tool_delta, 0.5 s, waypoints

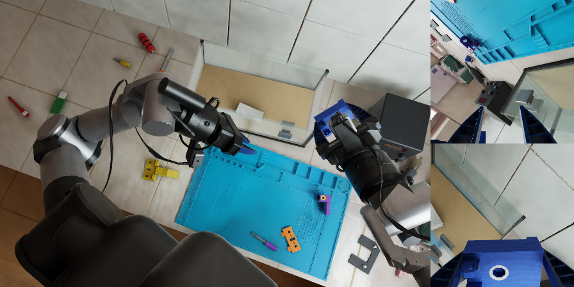R 279 811 290, -16 54 83, 81 -40 42, 78. L 87 882 244, 72 68 -14, -35 52 78, 38. Camera 1055, 0 96 27, 100 0 0

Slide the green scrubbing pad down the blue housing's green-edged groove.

R500500500500500500459 L555650387463494467501
